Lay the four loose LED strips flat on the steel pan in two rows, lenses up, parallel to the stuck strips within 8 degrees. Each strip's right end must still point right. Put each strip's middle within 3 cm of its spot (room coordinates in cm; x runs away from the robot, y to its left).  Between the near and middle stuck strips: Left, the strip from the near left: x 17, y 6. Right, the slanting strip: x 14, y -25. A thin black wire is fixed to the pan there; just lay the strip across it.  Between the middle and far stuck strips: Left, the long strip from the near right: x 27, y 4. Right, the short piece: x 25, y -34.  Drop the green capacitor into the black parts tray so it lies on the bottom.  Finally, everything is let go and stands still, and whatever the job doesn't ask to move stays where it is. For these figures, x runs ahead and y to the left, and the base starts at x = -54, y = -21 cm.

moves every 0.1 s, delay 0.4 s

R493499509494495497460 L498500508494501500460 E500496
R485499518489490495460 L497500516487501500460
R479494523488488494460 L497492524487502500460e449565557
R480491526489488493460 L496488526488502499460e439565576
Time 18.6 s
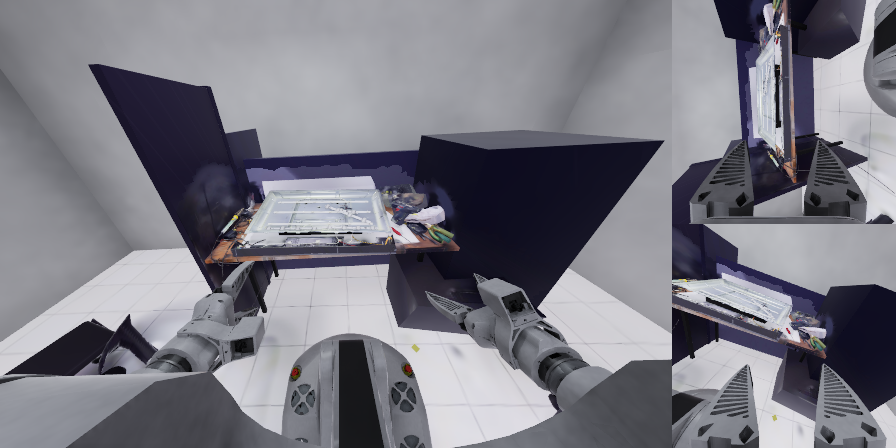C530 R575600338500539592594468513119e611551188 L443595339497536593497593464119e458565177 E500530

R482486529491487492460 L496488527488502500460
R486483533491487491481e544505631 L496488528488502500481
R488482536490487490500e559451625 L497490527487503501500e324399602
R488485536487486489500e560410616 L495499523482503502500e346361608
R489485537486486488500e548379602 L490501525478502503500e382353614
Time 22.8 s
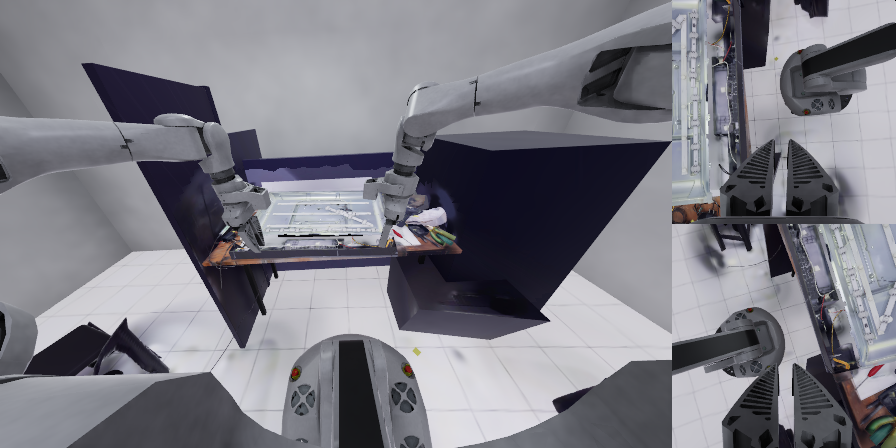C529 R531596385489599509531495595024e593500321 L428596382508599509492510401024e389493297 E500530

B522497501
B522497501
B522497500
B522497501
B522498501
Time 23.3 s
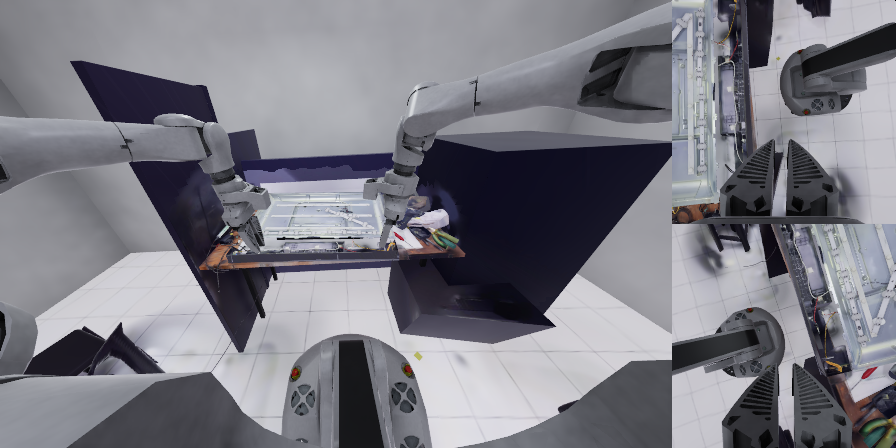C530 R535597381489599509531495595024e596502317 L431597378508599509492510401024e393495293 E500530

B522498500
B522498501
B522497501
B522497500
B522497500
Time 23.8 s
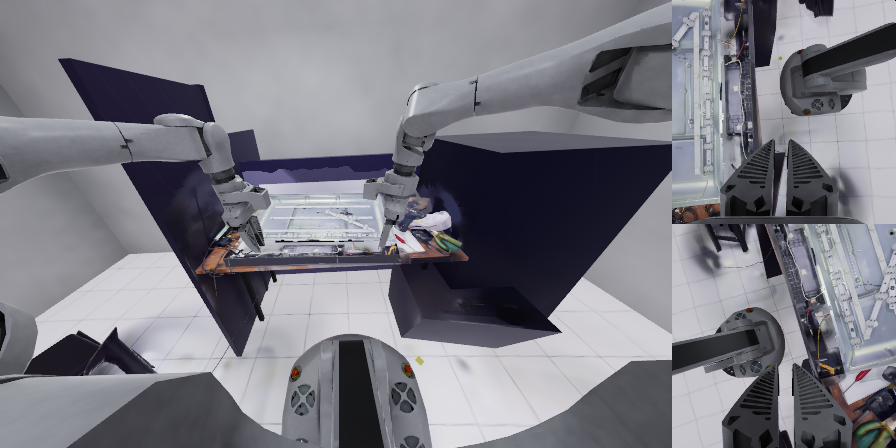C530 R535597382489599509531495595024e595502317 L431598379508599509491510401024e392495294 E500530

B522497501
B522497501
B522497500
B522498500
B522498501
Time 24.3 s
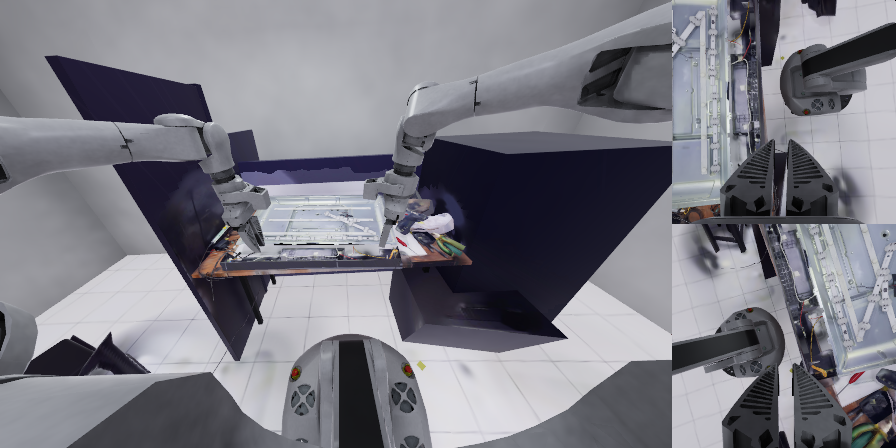C530 R534598382489599509530495595024e596503318 L431598379508599509492510401024e393495293 E500530

B522498501
B522497501
B522497501
B522497500
B522497500
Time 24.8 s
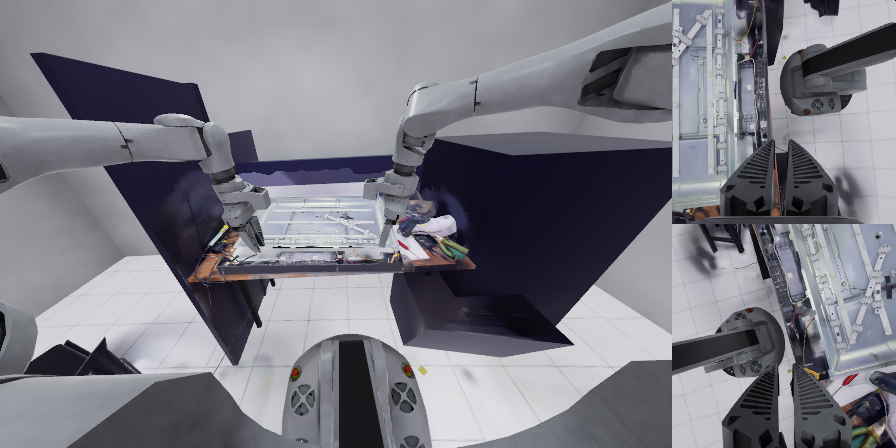C530 R536597381489599509531495595024e597502317 L432597379508599509491510401024e393494294 E500530

B522497501
B522498501
B522498500
B522498500
B523497501
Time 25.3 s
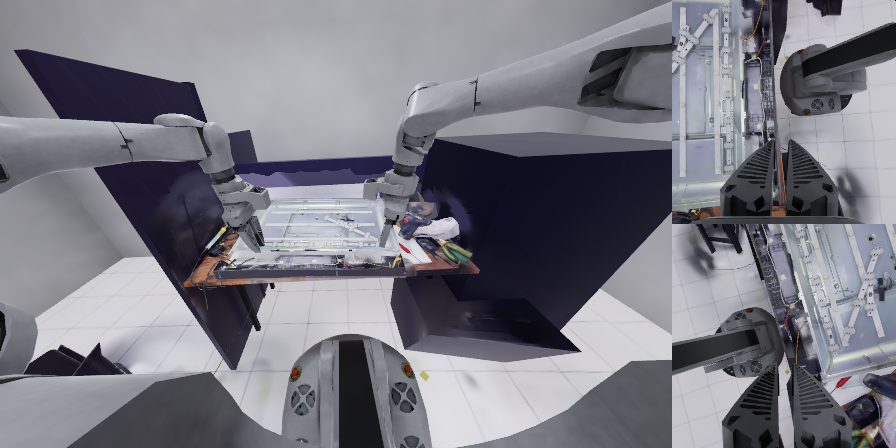C530 R536598384489599509531495595024e597503320 L432598382508599509491510401024e394495297 E500530

B523497501
B523497500
B522497501
B522497501
B522497501
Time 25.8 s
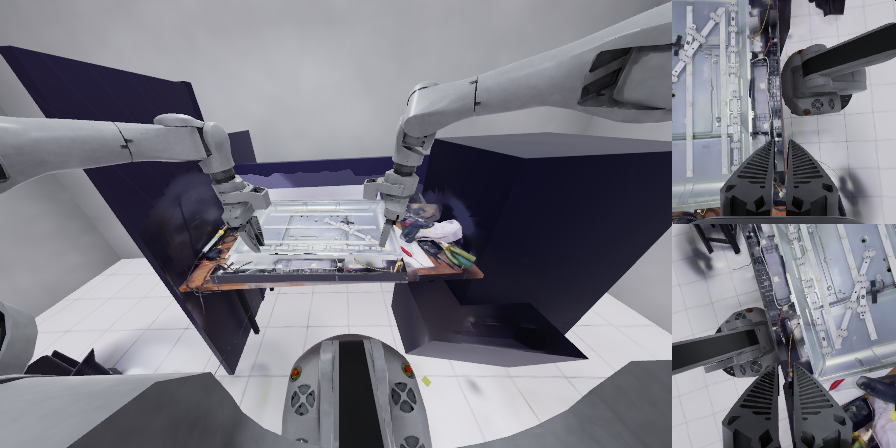C530 R538598387489599509531495595024e599502323 L434598385508599509491510401024e395495300 E500530

B522498500
B522498500
B522498501
B522497501
B522497500
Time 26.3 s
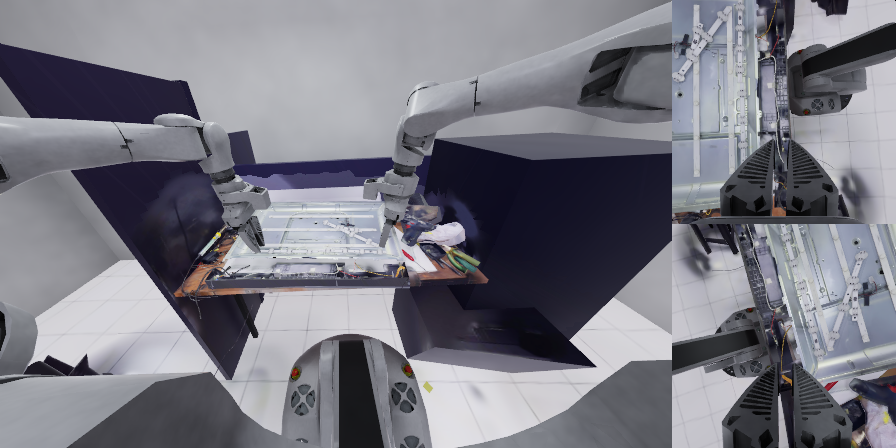C530 R536595385489599509531495595024e597500321 L433595383508599509491510401024e394492298 E500530

B522497500
B522497501
B522497501
B522497500
B522498500
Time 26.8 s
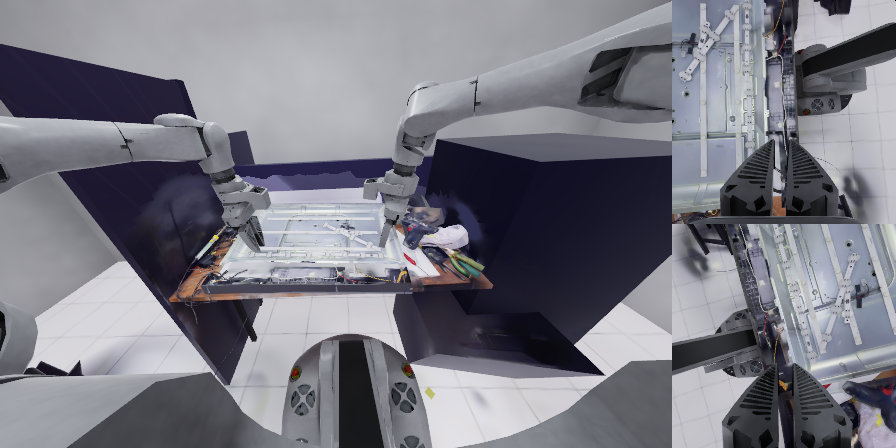C530 R536596383489599509531495595024e597501319 L432597380508599509492510401024e394494294 E500530

B522498501
B522498501
B522497501
B522497500
B522497500
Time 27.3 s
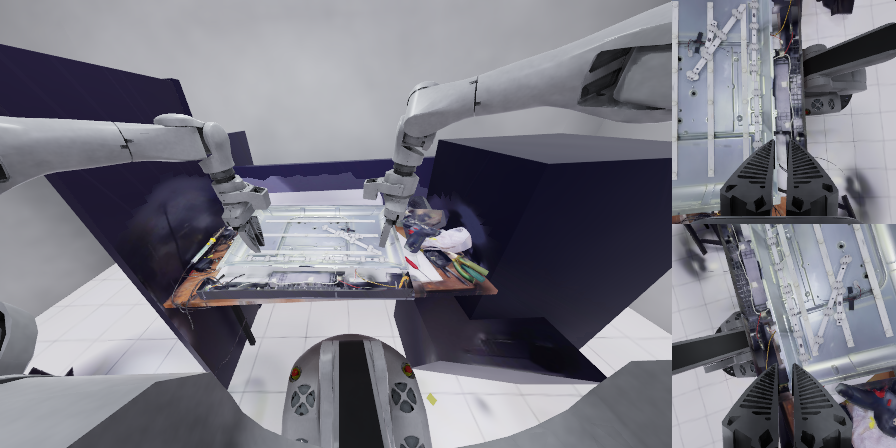C530 R535599380489599509531495595024e596504316 L431599377508599509492510401024e393496291 E500530

B522497501
B522497501
B522498501
B522498500
B522498500
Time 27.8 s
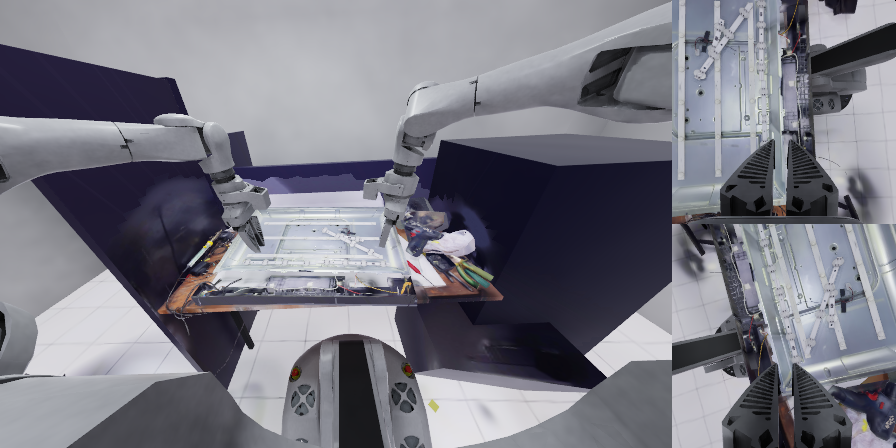C530 R534597382489599509531495595024e595502318 L430597379508599509492510401024e392494293 E500530

B522497501
B522497501
B522497500
B522497500
B522497501
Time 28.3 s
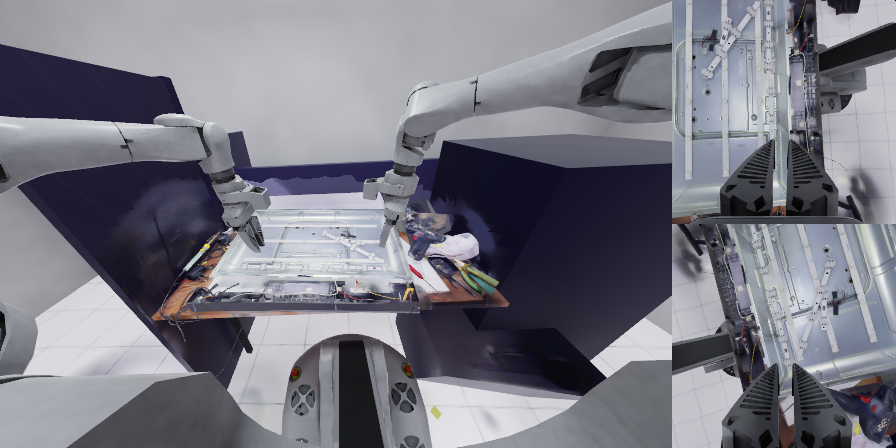C530 R533599380489599509531495595024e594504316 L429599378508599509491510401024e391496293 E500530

B522498501
B522498501
B522498500
B522497500
B522497501
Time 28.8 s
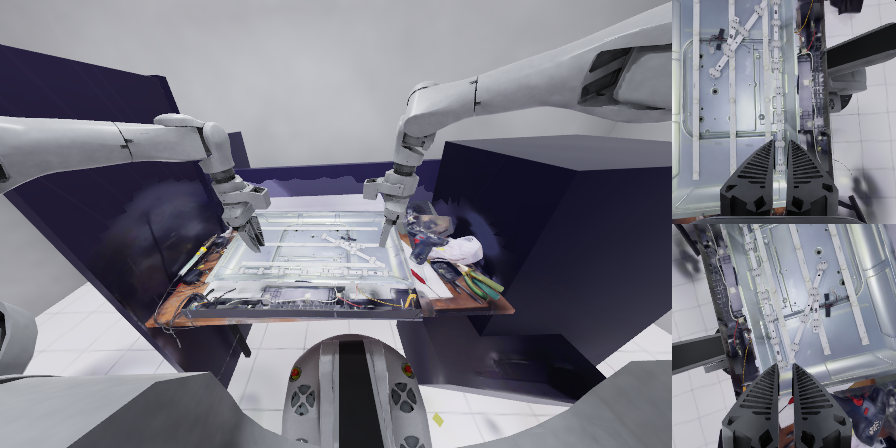C531 R538600380489599509530495595024e600505317 L435600376508599509493510401024e397497291 E500530

B522497501
B522497500
B522497500
B522497501
B522498501
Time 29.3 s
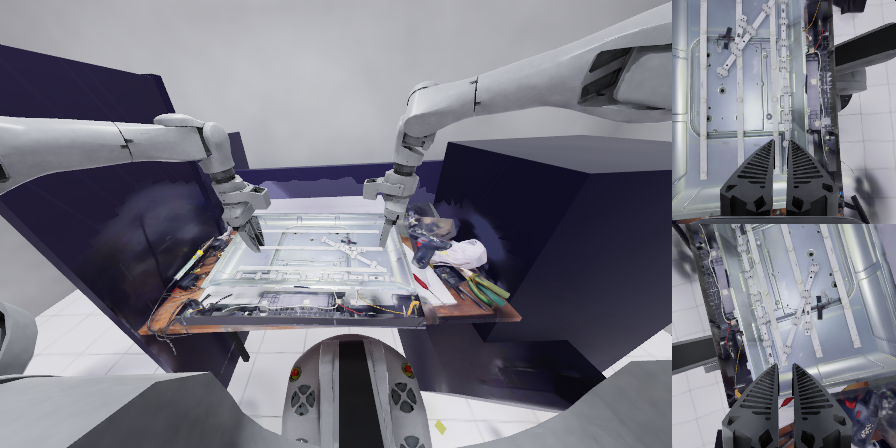C530 R533593383489599509531495595024e594498319 L429593380508599509492510401024e390490295 E500530

B522498501
B522498500
B522497500
B522497501
B522497501
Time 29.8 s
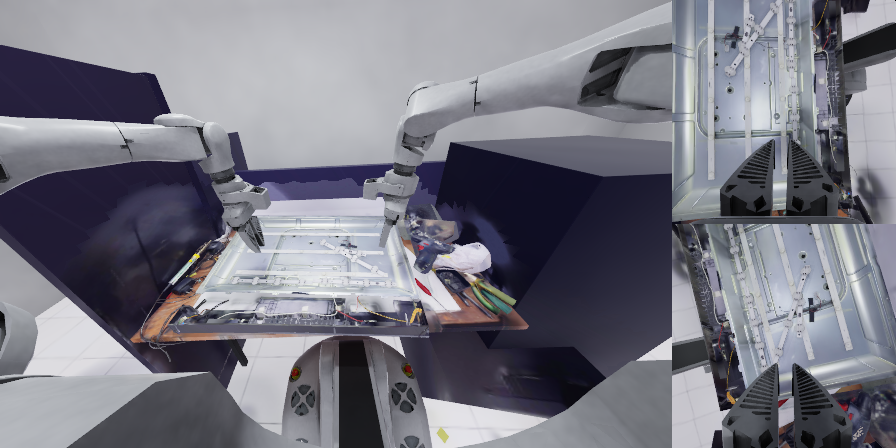C530 R536596381489599509530495595024e598501317 L433596377508599509492510401024e395493292 E500530

B522497501
B522498500
B522498500
B522498501
B522497501
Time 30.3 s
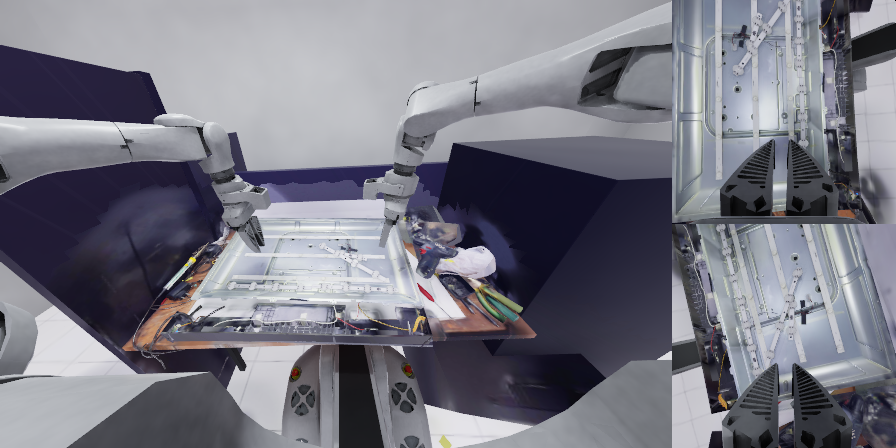C530 R537595380489599509531495595024e598500316 L433595378508599509491510401024e394492293 E500530

B522497501
B523497500
B523497501
B522497501
B522497501
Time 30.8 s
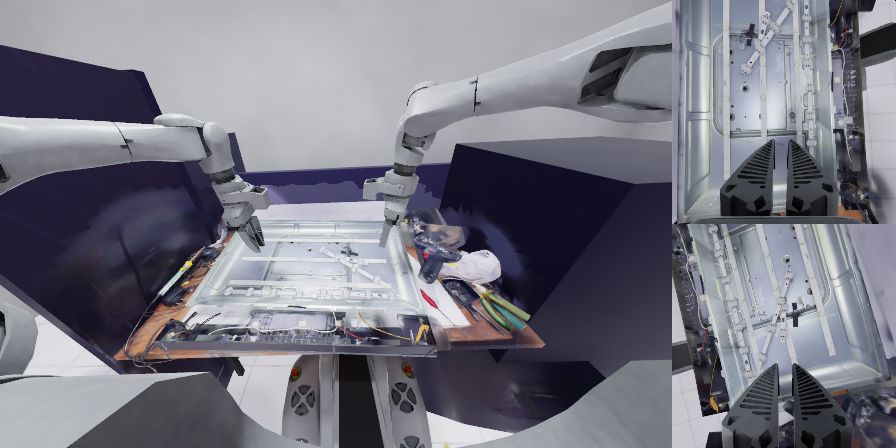C530 R535595382489599509530495595024e597500319 L431595378508599509493510401024e394493293 E500530

B522498500
B522498500
B517498500
B512498500
B507498500
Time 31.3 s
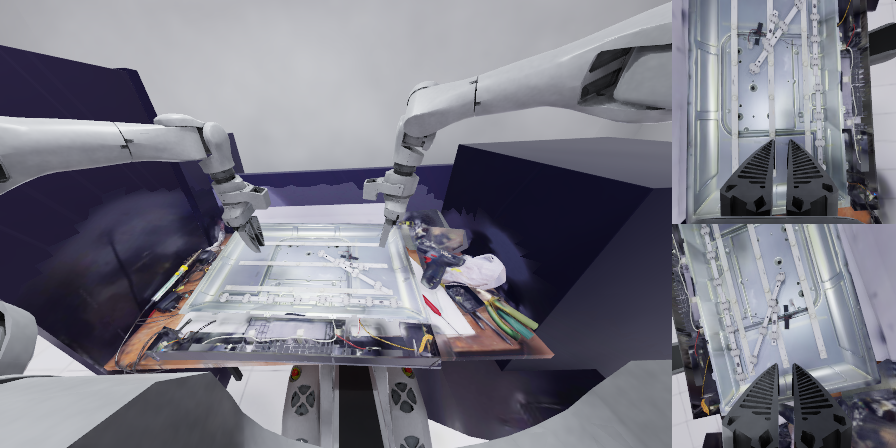C530 R535598381489599509531495595024e596502317 L432598379508599509491510401024e393495294 E500530

hold
hold
hold
hold
R498500500e499499500
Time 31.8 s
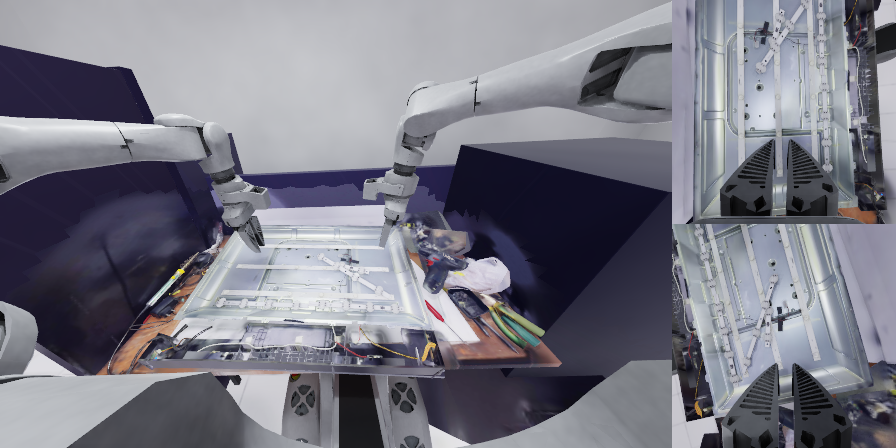C529 R538593382489599509530495595024e599498318 L434594379508599509492510401024e396491293 E500530

R494502499e498499501
R487505497501499501500e497498501
R481509495501499502500e496497501
R476511492501499503500e495496502
R473512491502499503500e493496502
R471512490503500502500e492495502
R470513488503502502500e490494503
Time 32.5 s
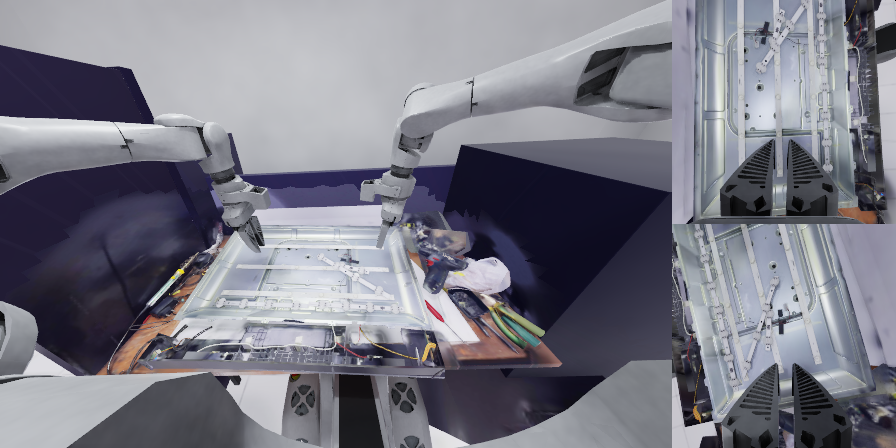C530 R532600384488599510531494595024e595502321 L433598383508599509491510401024e394495298 E500530

R472514486502503502500e490494503
R476515486502504501500e490494503
R481515486502506500500e489494502
R486514485502508499500e489493502
R493513485502509498500e490493502
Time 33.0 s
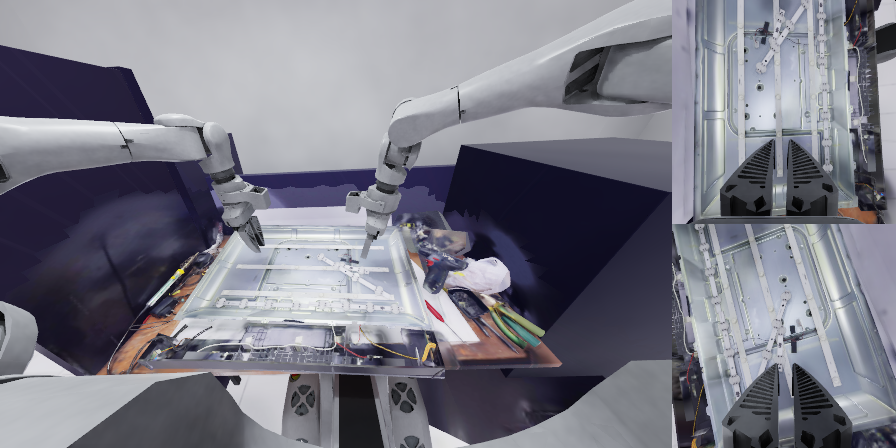C530 R518607379483598514534492594024e592500322 L433598383508599509491510401024e394495298 E500530

R499513485502509496500e490494501
R505512485501509495500e490494501
R510511485501509494500e491494501
R513509487501509494500e492495501
R514507488501508494500e493496500
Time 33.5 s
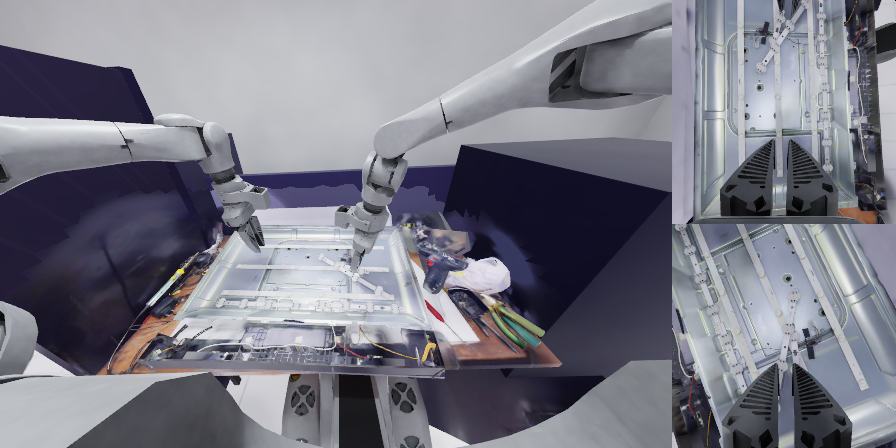C530 R513614372489597520548488587024e587497323 L433598383508599509491510401024e394495298 E500530

R514505489501507494500e494496500
R511504491500505496500e496497500
R507502494500502498500e498498500
R503501497e499499500
R501500498
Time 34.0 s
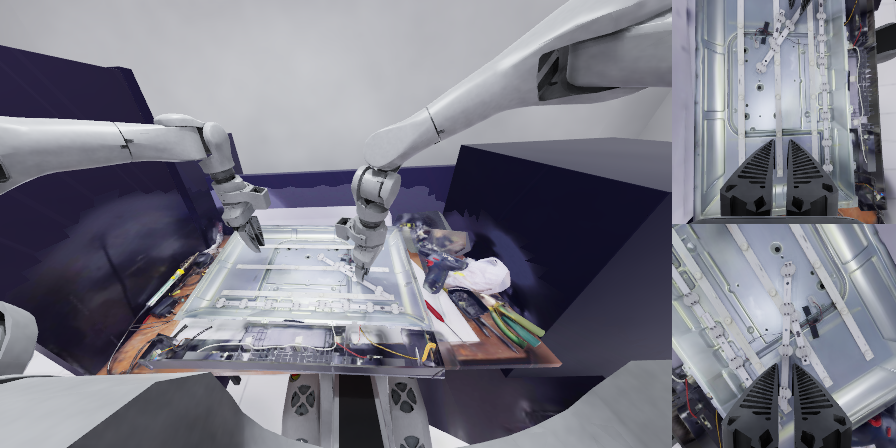C530 R520619366502597522560481578024e583495324 L433598383508599509491510401024e394495298 E500530

hold
hold
R500501498
R500501498
hold
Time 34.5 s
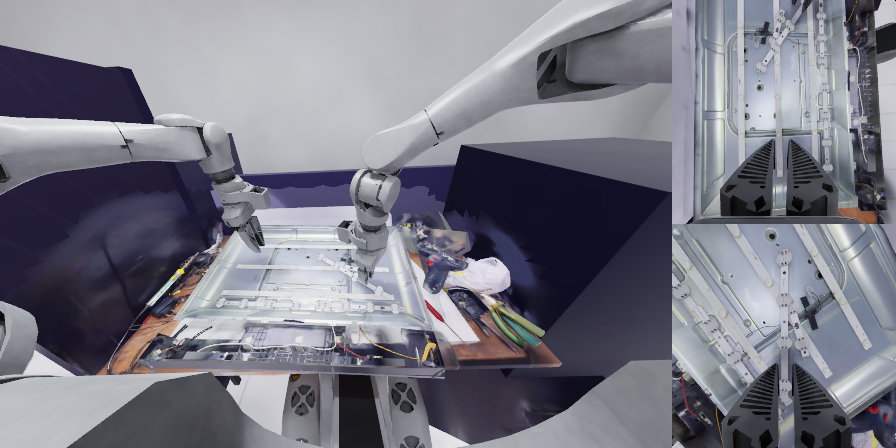C530 R521619364504597522561480577024e582494324 L433598383508599509491510401024e394495298 E500530

hold
R500504500
R500508500
R500510501
R501510502
R500510503
R500510503
R500508502
R500507501
R500505502
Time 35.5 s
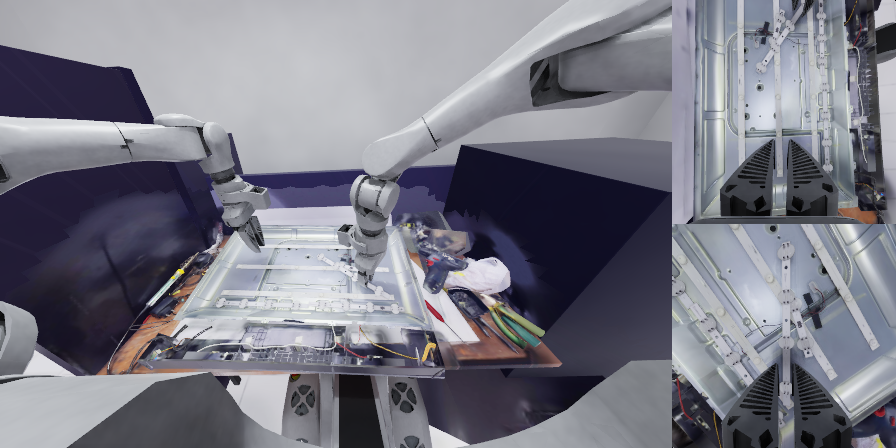C530 R521623364504597522561480577024e582496324 L433598383508599509491510401024e394495298 E500530

R501504502
R501503502
R500502502
R500502502500501500495
R500502502500501500495
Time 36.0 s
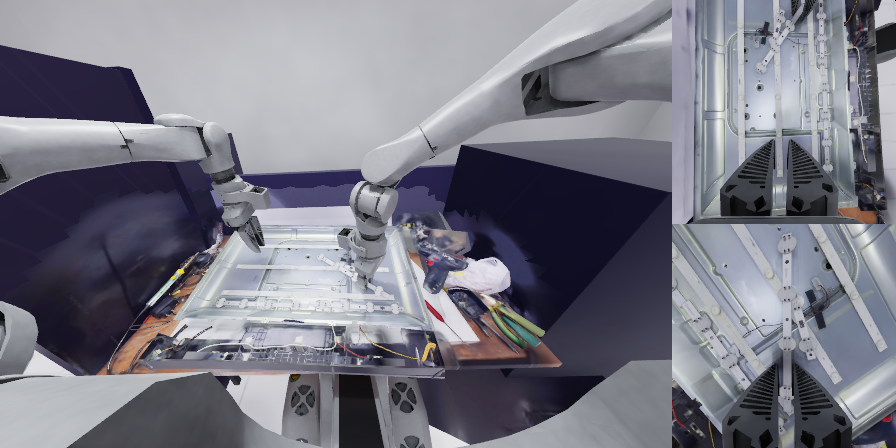C530 R521626365504597522561480577024e581498325 L433598383508599509491510401024e394495298 E500530

R500500500500500500493
R500500500500500500493
R500500501500500500493
R500500501500500500495
R500500500500500500495
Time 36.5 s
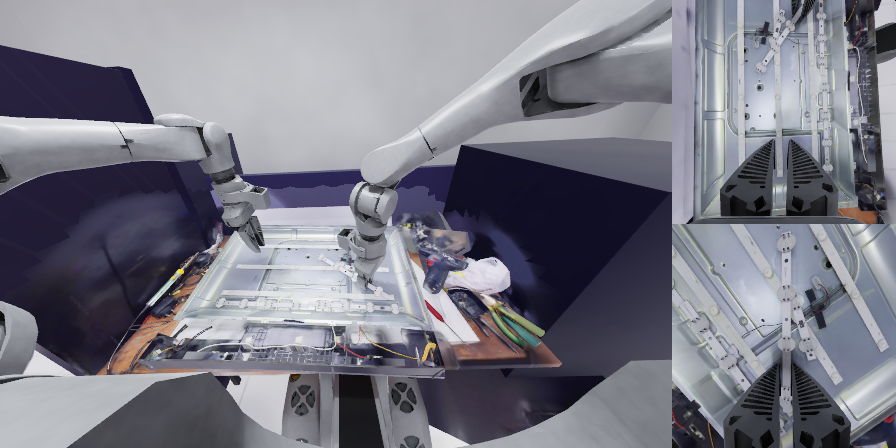C530 R521626365504597522561480576017e581498325 L433598383508599509491510401024e394495298 E500530

R500500500500500500495
R500500500500500500507
R500493499
R500487497
R499476495
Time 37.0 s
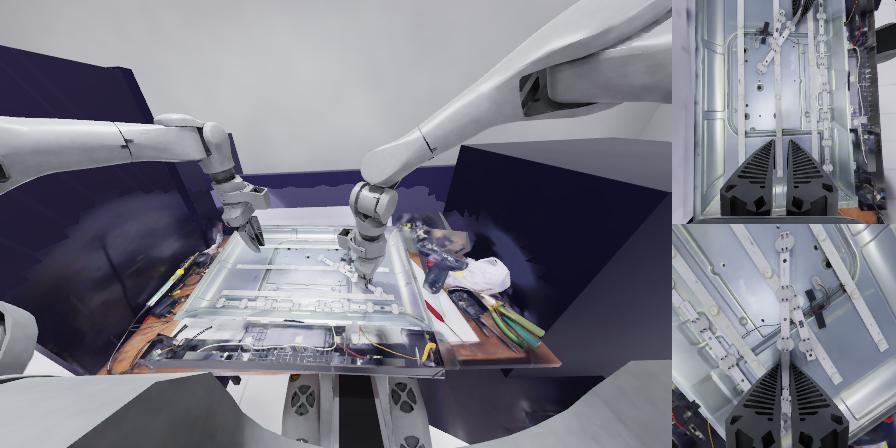C530 R521626365504597522561480576013e581498325 L433598383508599509491510401024e394495298 E500530

R498469494
R499479498
R500492501
R500498500
hold
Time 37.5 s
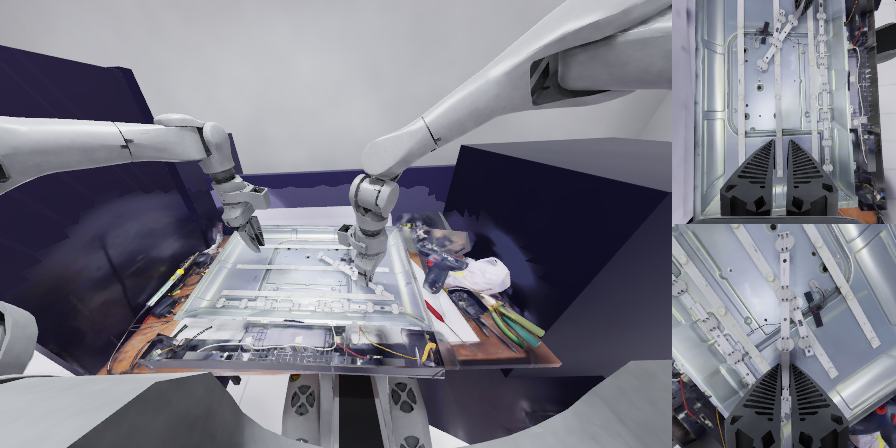C530 R521619362505598521562480576013e582495324 L433598383508599509491510401024e394495298 E500530

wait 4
R499500501e500500500
R497501502500496500500e500500500
R496503504500493501500e500501500
R495505505500490501500e501501500
R496507504500487501500e501502500
R498509502499486500500e502502500
R501509500499485499500e501502501
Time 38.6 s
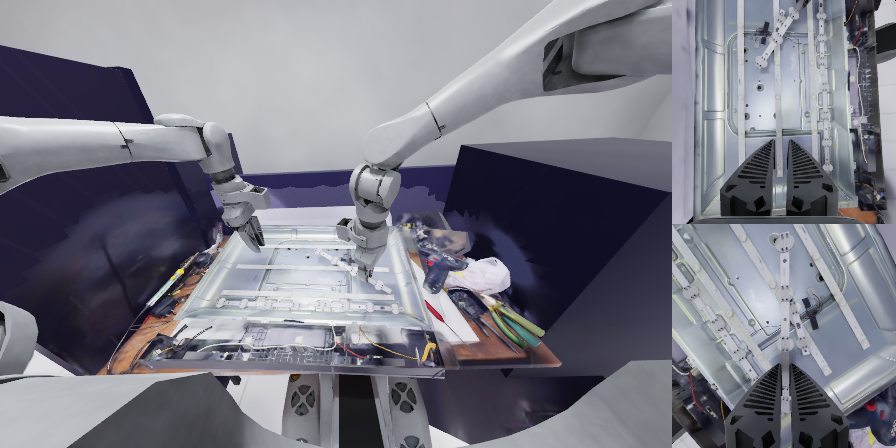C530 R520617364503597522557480579013e582492323 L433598383508599509491510401024e394495298 E500530

R505509500498484498500e501503501
R508508498497484496500e501503501
R511508498497485495500e501503501
R512507499498487495500e501503501
R512506499498489495500e501502500
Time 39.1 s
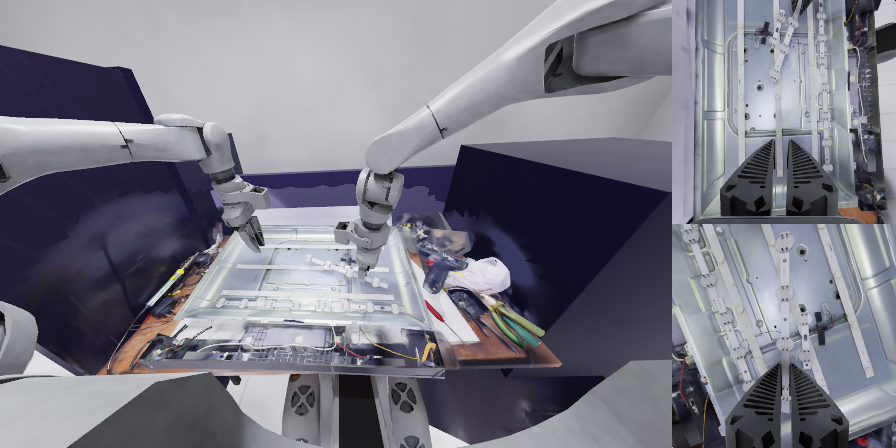C530 R518619366497597522534480592013e583492323 L433598383508599509491510401024e394495298 E500530

R513506498498490496500e501502500
R511505498498493496500e502501500
R506502498498496498500e500501500
R503501500e500501500
hold
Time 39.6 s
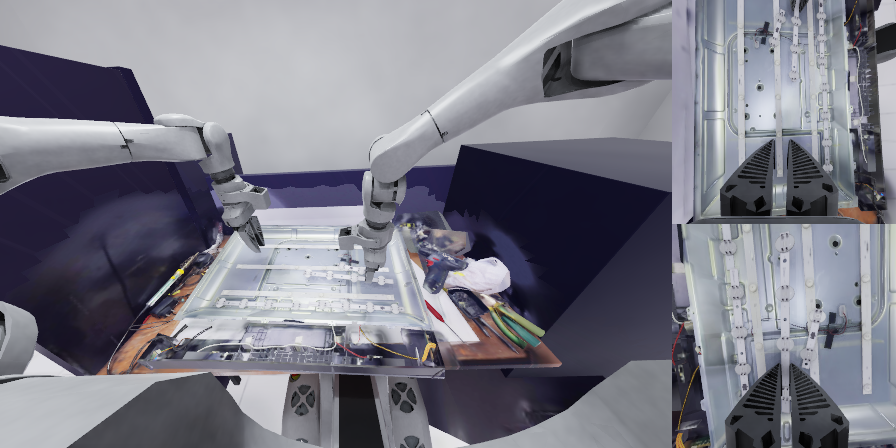C530 R524622366500598519510481598013e583493323 L433598383508599509491510401024e394495298 E500530

hold
hold
hold
R501506502
R501510503
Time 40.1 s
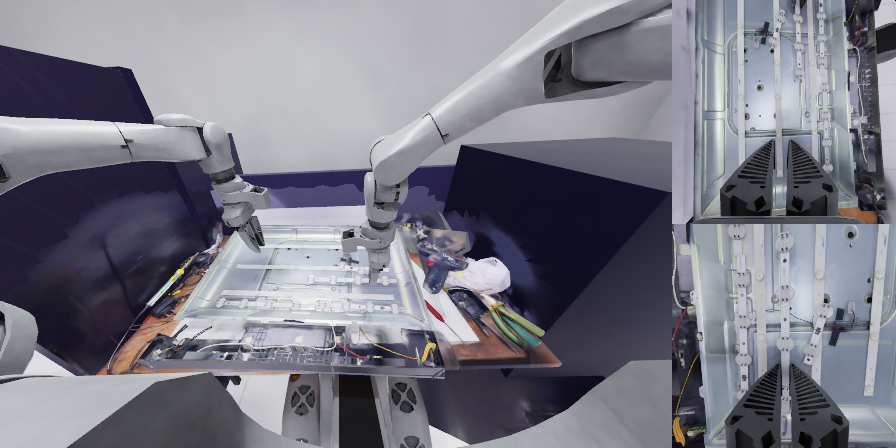C530 R525622366501599517506483598013e584494323 L433598383508599509491510401024e394495298 E500530

R501508501500500500514
R500504500500500500510
R500502499500500500505
R500501499
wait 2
R500494498
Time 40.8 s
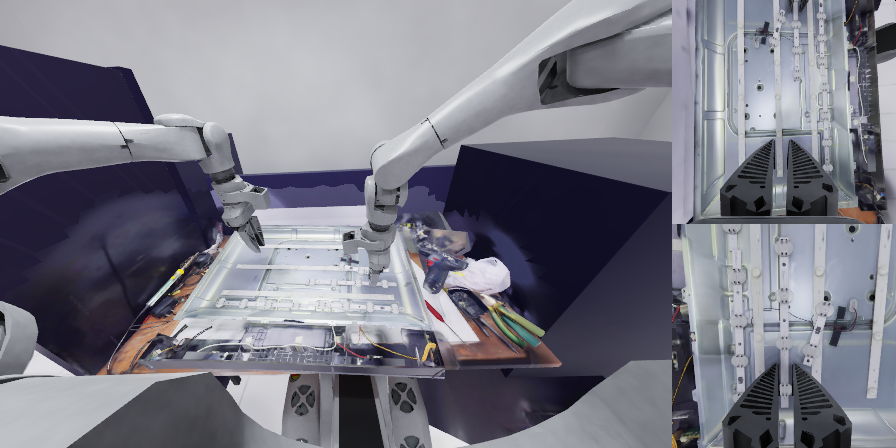C530 R526624367501598517507483598023e584495323 L433598383508599509491510401024e394495298 E500530

R500487496
R500476495
R499468494
R499478497
R500491500
R500498499
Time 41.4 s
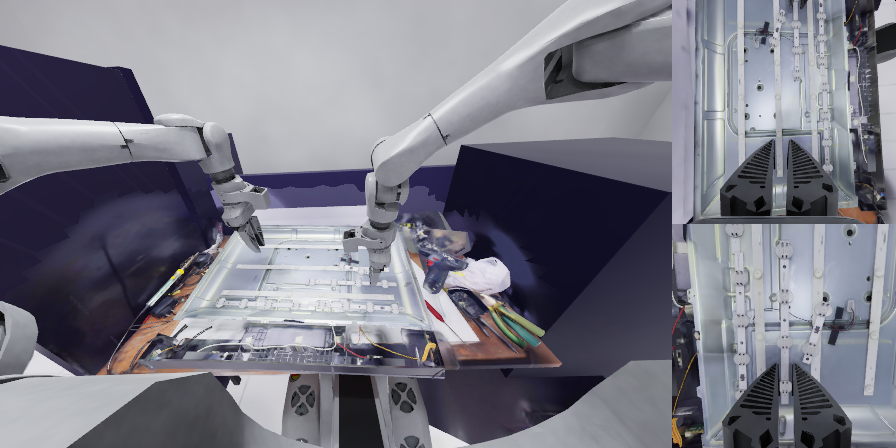C530 R526620366501599517507483598023e584492323 L433598383508599509491510401024e394495298 E500530

R500498498
hold
hold
hold
R498500501500501500500e497500501
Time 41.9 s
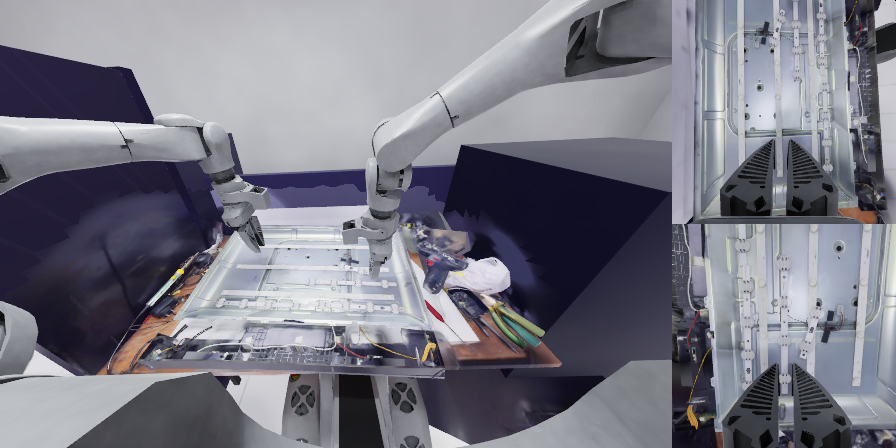C530 R526614365501598517507483598023e584489321 L433598383508599509491510401024e394495298 E500530

R495503506499505500500e487500504
R490506515498510500500e475500507
R484508522499513500500e464502509
R474507526500513501500e458503509
R467505529501513502500e456505507
R464502529502511503500e459506505
R467501524503508503500e467506502
R477501515502504502500e479504501
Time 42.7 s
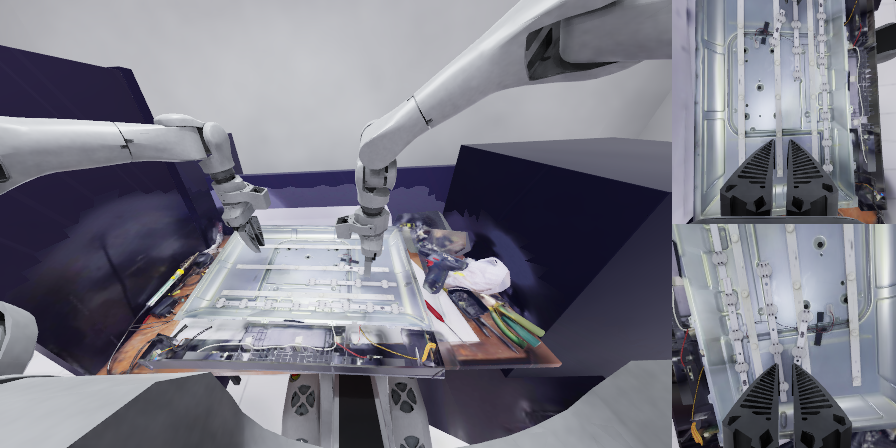C530 R520616372503599514525485596023e573489323 L433598383508599509491510401024e394495298 E500530

R490501507e491502500
R497502501
R499502499
hold
hold
